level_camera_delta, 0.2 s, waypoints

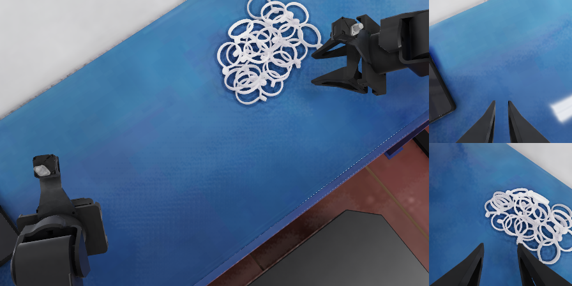R 160 802 333, -76 65 4, 5 0 100, 39. L -196 790 117, -8 87 49, 99 0 16, 15. Base. Camera 885, 0 97 26, 100 0 0

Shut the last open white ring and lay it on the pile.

done
